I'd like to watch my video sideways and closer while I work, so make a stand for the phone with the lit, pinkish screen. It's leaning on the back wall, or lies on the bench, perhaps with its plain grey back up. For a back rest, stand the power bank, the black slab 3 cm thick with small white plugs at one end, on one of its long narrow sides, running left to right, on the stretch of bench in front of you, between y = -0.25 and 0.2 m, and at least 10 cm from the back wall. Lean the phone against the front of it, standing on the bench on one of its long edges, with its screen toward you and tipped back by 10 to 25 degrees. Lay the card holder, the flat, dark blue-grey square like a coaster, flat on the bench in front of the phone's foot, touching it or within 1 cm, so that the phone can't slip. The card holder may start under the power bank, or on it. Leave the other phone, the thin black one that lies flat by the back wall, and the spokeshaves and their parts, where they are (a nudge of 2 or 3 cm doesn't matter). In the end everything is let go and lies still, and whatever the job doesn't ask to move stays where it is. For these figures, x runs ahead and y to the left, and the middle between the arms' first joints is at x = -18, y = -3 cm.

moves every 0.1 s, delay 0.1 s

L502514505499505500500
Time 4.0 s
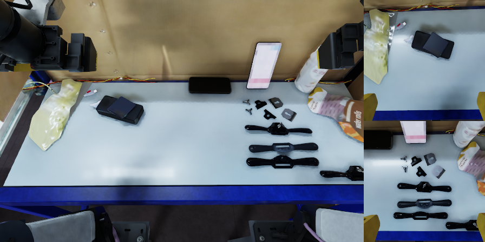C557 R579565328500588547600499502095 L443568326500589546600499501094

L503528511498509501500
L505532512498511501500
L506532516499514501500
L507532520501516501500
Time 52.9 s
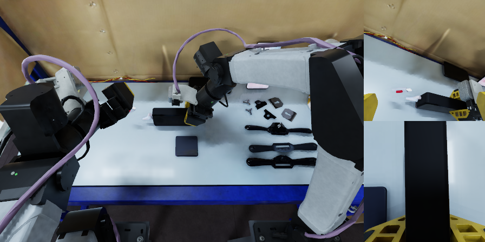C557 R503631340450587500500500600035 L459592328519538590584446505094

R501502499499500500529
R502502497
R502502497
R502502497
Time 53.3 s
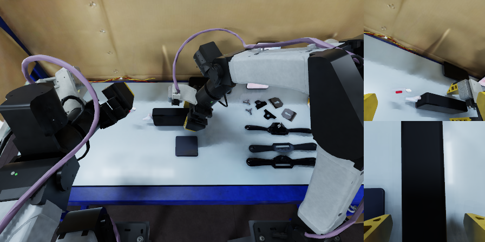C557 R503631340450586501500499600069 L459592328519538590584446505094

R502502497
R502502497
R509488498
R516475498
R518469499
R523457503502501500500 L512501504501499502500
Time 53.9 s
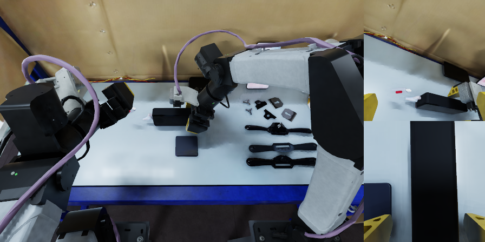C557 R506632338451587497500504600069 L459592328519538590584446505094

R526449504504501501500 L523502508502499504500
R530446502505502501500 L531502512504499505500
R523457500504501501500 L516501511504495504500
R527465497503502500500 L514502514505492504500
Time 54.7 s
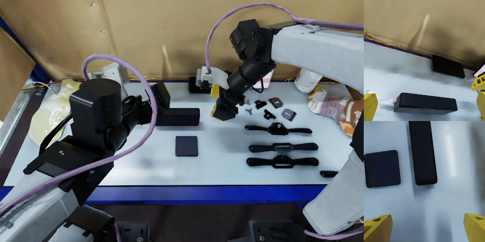C557 R524615340452588502510503599069 L479596333522540589589455499094

R536481491501506498500 L520489518510491503500
R542481490500507498500 L531488519510493504500
R535482493501506498500 L524485517509494502500
R534482491502505497500 L524481517510493502500
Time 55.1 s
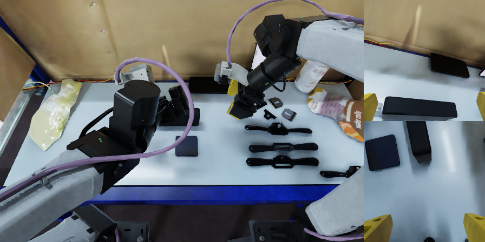C557 R535611339453588505518504598069 L489600337516540590593462500094

R535482490502505497500 L527480518511493501500
R542481489501507496500 L535485520510494503500
R536483491502506497500 L526489515508495502500
R535483490501506496500 L525488515509495502500
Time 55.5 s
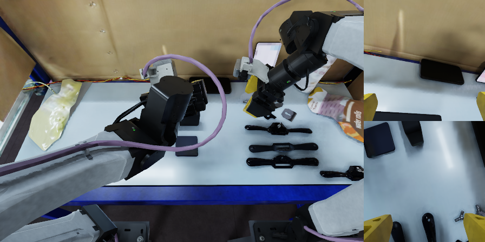C557 R546608338454588509527504596069 L499599342513536592594467500094

R537482490501505495500 L528486515509495503500
R544480490501507495500 L538489517509496504500
R537481493502505495500 L529490513507497504500
R536478493503505495500 L527491513507496505500
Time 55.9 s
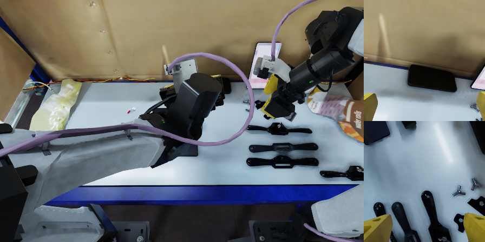C557 R557606336456589511535506593069 L510598346510532594595470500094

R537478492503505494500 L529492514507496506500
R543476491503506494500 L538494516507497507500
R536479492503505494500 L529497510506498506500
R535479491502505494500 L527498510506497506500
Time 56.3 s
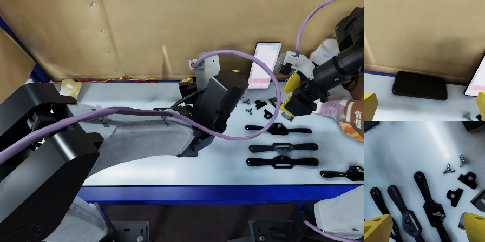C557 R569603335458590515544505590069 L520598351508528596597475500094

R536479490501505494500 L529499512506497506500
R542477490501506494500 L538501515506497507500
R535482491501505494500 L530502510505498507500
R534485490499504495500 L528505509505497507500
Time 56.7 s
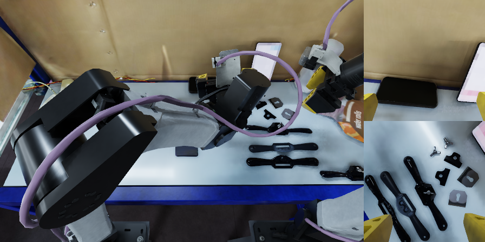C557 R582597334463590521552501585069 L532600356506524597598480499094

R536487489497505495500 L529506510505497507500
R543485489497507495500 L536509513506497508500
R535488489498505495500 L528509508504498507500
R531489489497504496500 L527512507504498508500
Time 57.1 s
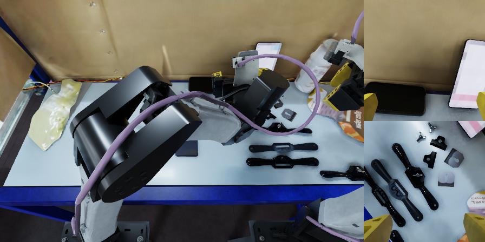C557 R592594333466591523558501581069 L541603360503521598599485500094

R531488489497504496500 L528512509505498508500
R537486490497506496500 L535516512506498508500
R531489489497505496500 L527515507504498508500
R517493490497502497500 L526517506503498508500
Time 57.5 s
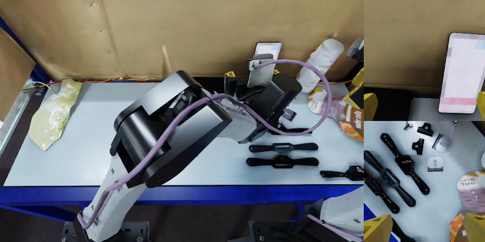C557 R602591332469592525564500577069 L551607364502517599600490500094

R504496491497499497500 L528516507504498508500
R501496492497499497500 L532518510505498507500
R501496494498499497500 L526521506503498508500
R502496494498499497500 L519522502502498508500
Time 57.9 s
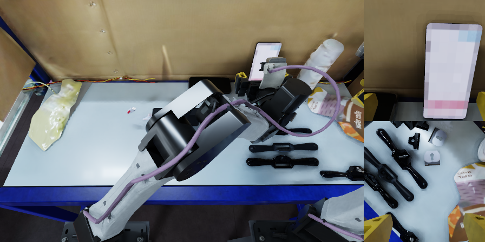C557 R605591331470592525566501575069 L560612368500513599600495500094

R502495494498499497500 L514517501501498506500
R502495495499499498500 L512515501501498504500
R501496497 L511515500501499504500
R500498498 L510516499501499504500
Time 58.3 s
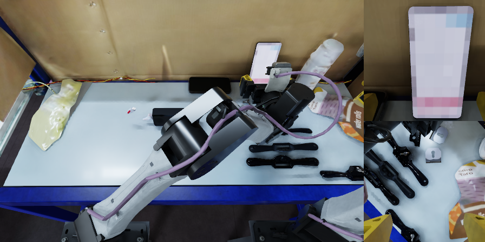C557 R605590330471593523565501576069 L565617370499511599600498501094

R500498499 L509516498500499504500
R500498500 L508514498500499504500
L508512497500499503500
L508513497500499504500
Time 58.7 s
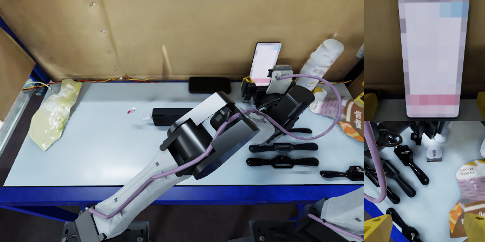C557 R605590330471593522565501576069 L567619372499511599600499502094

L507514497500500504500
L505513496500500504500
L503511495500500504500
L503508495500500503500
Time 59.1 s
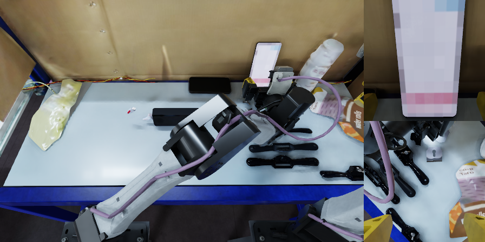C557 R605590330472593522565501576069 L568621372498510599600500502094

L503507495
L503507495
L503507496
L502505497
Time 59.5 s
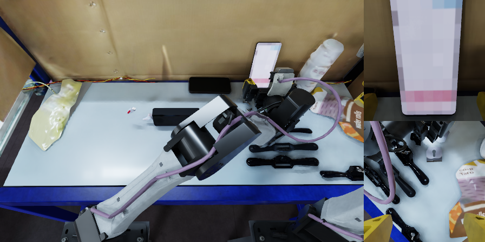C557 R605590330472593523565501576069 L568623371499510599600501501094

hold
hold
L499498501
L500498501
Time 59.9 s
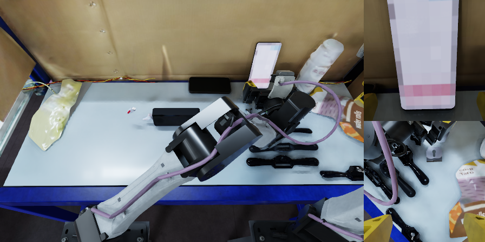C557 R605590330472593523565501576069 L569623371498510599600502502094

hold
hold
hold
hold
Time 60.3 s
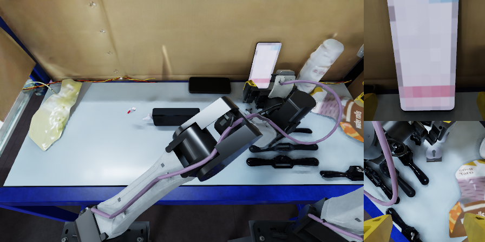C557 R605590330472593523565501576069 L569623371498510599600502502094

hold
L499497512501500499500
L499495521501500498500
L500495521
L497501523
L497506521
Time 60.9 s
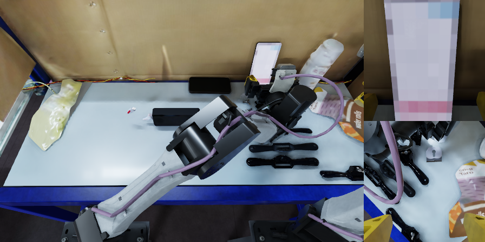C557 R605590330472593523565501576069 L569620375498508600600498503094

L499509518498502502500
L500510515498502503500
L500509511498502503500
L501507510498502502500
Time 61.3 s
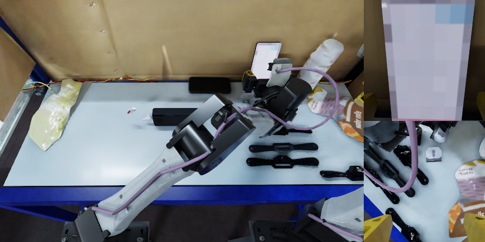C557 R605590330472593523565501576069 L569620380497508600600497503094

L500507510498502502500
L500507512499502502500
L499508512499502502500
L499509511498501503500
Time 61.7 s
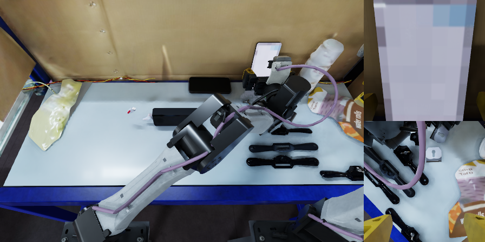C557 R605590330472593523565501576069 L569620383497507600600497503094

L499508508498501503500
L500506505498502502500
L500506503498502502500
L499506503
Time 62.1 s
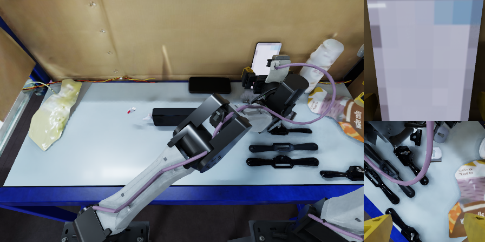C557 R605590330472593523565501576069 L569620384497508600600498503094

L499506503
L499505503
L498505503
L499504502
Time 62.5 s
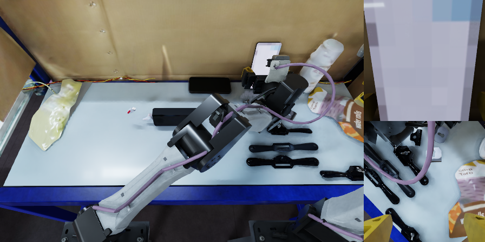C557 R605590330472593523565501576069 L569621385498509600600499502094

L499503500
L500502499
L500502499
L500502499
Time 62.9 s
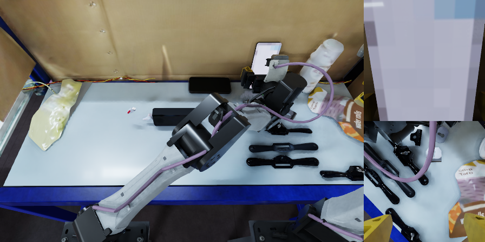C557 R605590330472593523565501576069 L569622385499509600600499501094

L500502499
L500502499
L500502499
L500502499
L500502499
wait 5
L501500500500500500470
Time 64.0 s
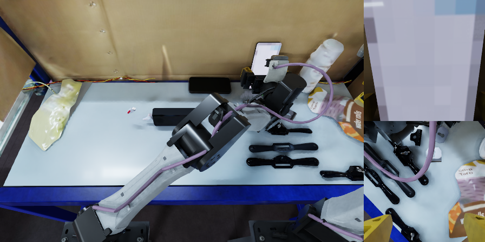C557 R605590330472593523565501576069 L568622385499509600600500501094

L501500500500500500470
L501499500500500500484
L500499500501500500486
L500500500500500500486
